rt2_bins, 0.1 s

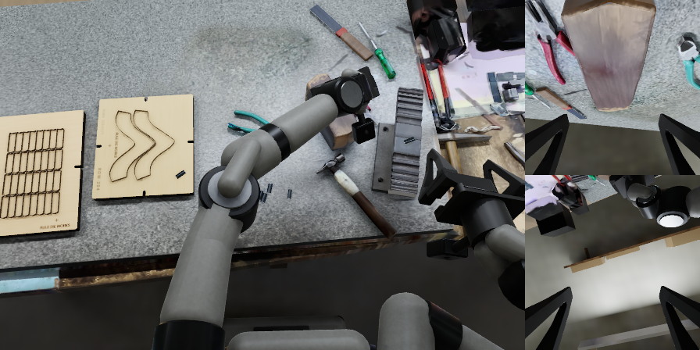R 277 -241 428, 93 1 -36, 9 96 28, 89. L 574 -122 132, 44 18 -88, -37 93 0, 89. Camera 8 39 1068, 37 1 -93, -2 -100 -2

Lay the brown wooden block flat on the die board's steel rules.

0 128 128 128 128 128 128 3 129 128 119 127 129 130 0
